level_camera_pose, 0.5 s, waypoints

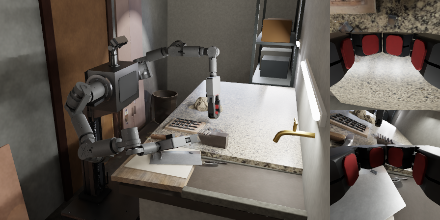R 133 709 1486, 59 25 77, 78 -42 -46, 1. L 328 770 1905, 7 98 -20, 46 15 87, 0. Camera 798, 0 34 94, 100 0 0
R533677622559525577578458454001 L582692726507598480546515587000

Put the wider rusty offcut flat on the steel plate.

R534681618559525576578459453000
